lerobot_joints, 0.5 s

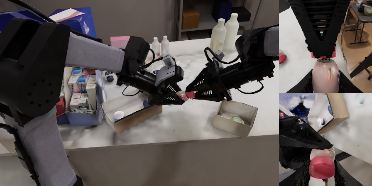R joints 7 104 73 -52 -57 9, 328 -47 150, -2 84 -54, 1 -54 -84, 34. L joints -17 102 62 -21 54 59, 325 -13 127, 2 -86 -51, -100 0 -4, 30. Camera -89 0 549, 70 19 -69, 17 -98 -9
{"right_j1.pos": 6.5, "right_j2.pos": 104.0, "right_j3.pos": 73.5, "right_j4.pos": -51.9, "right_j5.pos": -57.3, "right_j6.pos": 8.9, "right_grip.pos": 36, "left_j1.pos": -17.0, "left_j2.pos": 102.3, "left_j3.pos": 62.3, "left_j4.pos": -21.5, "left_j5.pos": 54.2, "left_j6.pos": 59.4, "left_grip.pos": 32}

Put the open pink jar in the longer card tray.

{"right_j1.pos": 3.3, "right_j2.pos": 96.1, "right_j3.pos": 71.0, "right_j4.pos": -50.1, "right_j5.pos": -30.0, "right_j6.pos": 18.5, "right_grip.pos": 23, "left_j1.pos": -10.7, "left_j2.pos": 96.3, "left_j3.pos": 63.5, "left_j4.pos": -35.6, "left_j5.pos": 28.8, "left_j6.pos": 52.9, "left_grip.pos": 20}
